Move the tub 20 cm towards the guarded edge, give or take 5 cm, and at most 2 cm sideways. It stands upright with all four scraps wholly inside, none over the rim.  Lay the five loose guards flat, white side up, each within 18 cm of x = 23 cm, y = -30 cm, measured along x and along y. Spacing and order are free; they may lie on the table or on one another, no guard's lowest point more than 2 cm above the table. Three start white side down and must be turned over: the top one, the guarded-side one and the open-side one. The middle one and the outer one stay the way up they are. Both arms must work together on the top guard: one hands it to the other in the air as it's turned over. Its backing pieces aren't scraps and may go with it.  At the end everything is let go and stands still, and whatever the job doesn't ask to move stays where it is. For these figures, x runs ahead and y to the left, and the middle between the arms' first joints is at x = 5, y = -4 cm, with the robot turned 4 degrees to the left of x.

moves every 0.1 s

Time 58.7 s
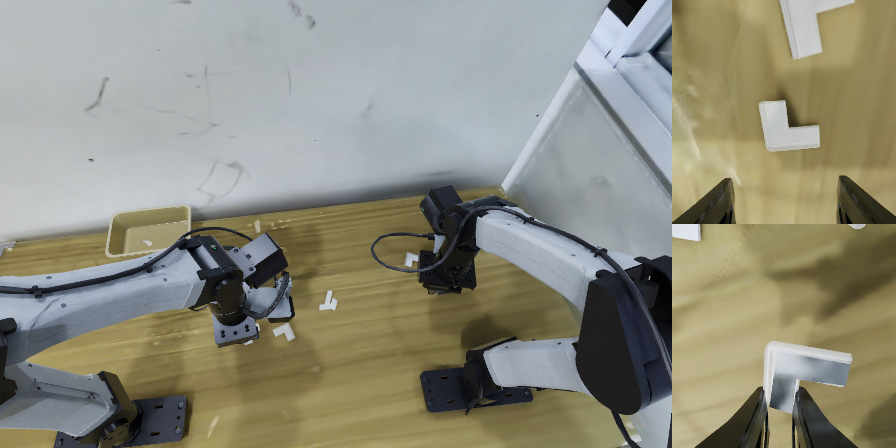C557 R564673323503600495599497488015 L467674302499600501526501404051

R529516508502486502500 L501525491498493501500
R511522506502487502500 L498518492499497502500
R500519502501489501500 L499509494
R498512501501493501500 L499505495
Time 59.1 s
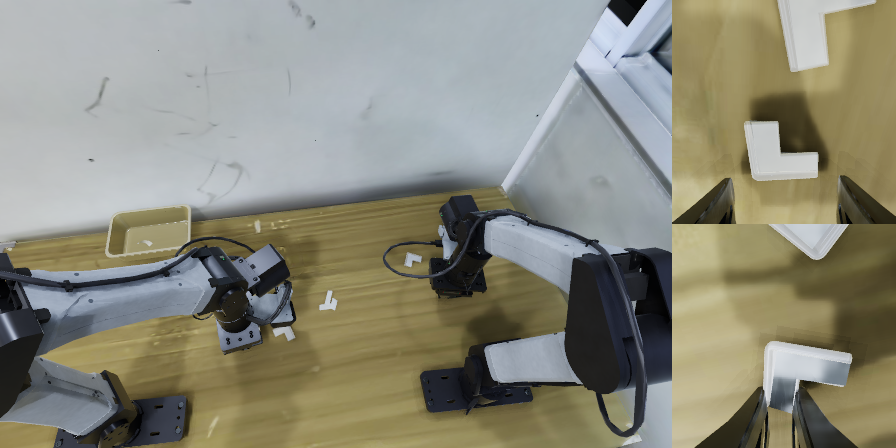C557 R570681324502600496600498497015 L467680300499600499530500405051

R497503503502495502500 L499502496
R497498505502496502500 L499502496
R497496505502497502500 L500501496
R496496506502497502500 L499501496
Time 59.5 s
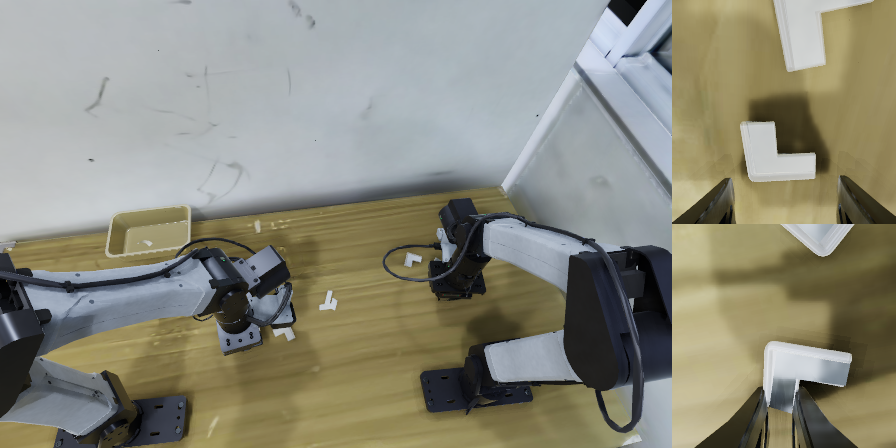C557 R570682323502600496600498498015 L467680300498600499530500405051

R496496506502498502500 L499501498
R496496506502498502500
R497496506502498501500
R497496506
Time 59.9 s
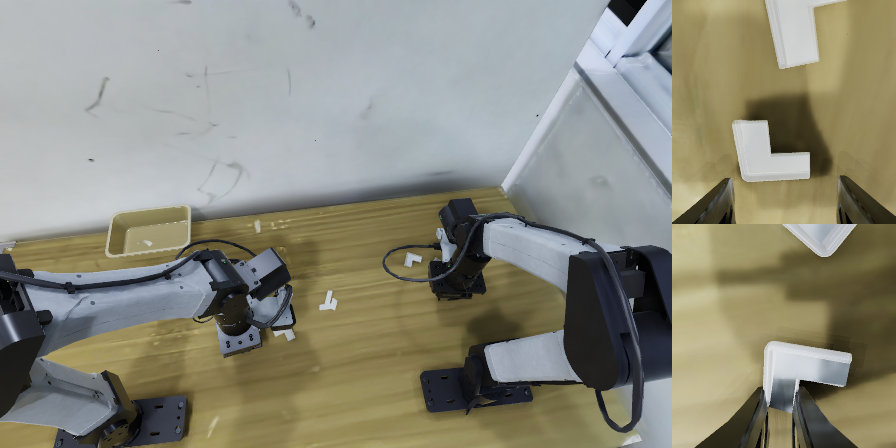C557 R570682323502600496600498499015 L467680299498600499530499405051

R497496505
R497496505
R498496505
R498497505
